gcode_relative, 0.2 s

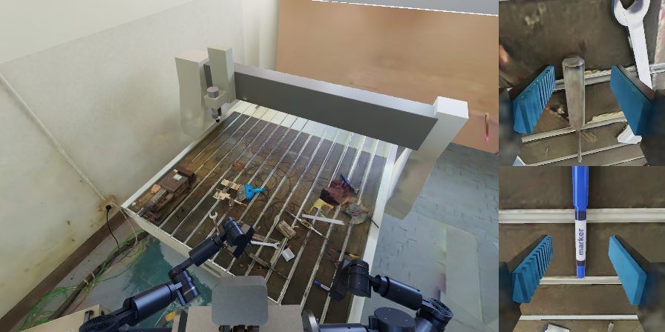R 263 -393 65, 5 9 -99, -85 52 0, 45. L 453 3 64, 4 -25 -97, 80 -57 18, 43. Camera -72 -34 1257, 69 1 -72, -1 -100 -3

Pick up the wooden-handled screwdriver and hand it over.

T1 G91 G1 X0.0 Y0.0 Z0.0 A0.0 B0.0 C0.0 S43.7
T2 G91 G1 X-10.9 Y-16.3 Z-3.3 A-1.4 B1.3 C0.7 S42.1
